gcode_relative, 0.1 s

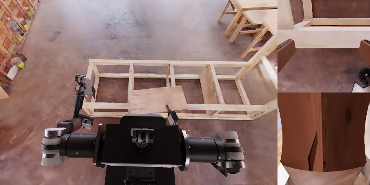R 418 -227 378, 93 37 -1, -1 0 -100, 18. L 477 477 409, -4 0 -100, 1 -100 0, 74. Camera -108 8 1582, 48 2 -87, 3 -100 0

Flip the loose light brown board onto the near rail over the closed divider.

T1 G91 G1 X4.0 Y4.5 Z14.0 A-0.9 B0.4 C0.5 S0.0
